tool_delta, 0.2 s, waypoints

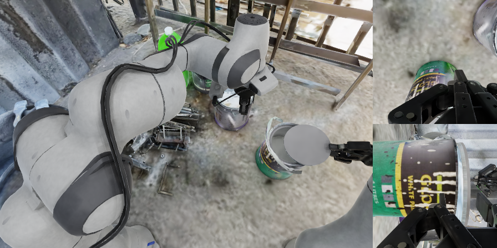R 413 754 306, -98 1 21, -1 -100 0, 46. L 126 661 427, 4 100 -9, 23 8 97, 0. Camera 935, -10 86 51, 99 12 0

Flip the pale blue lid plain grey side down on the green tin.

R492511506499498500499 L498500501500500500500
